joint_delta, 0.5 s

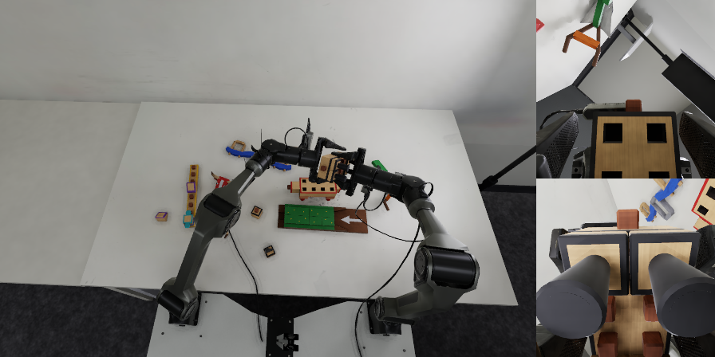R joints -6 93 -57 89 61 13, 389 -138 238, 48 83 -27, -67 15 -73, 63. L joints -28 140 -121 -89 63 -29, 417 -161 203, -6 -99 -16, 66 -15 73, 91. Camera -81 34 996, 48 3 -88, 4 -100 -1

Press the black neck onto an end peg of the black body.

R501500501499501500459 L501499498493507500430
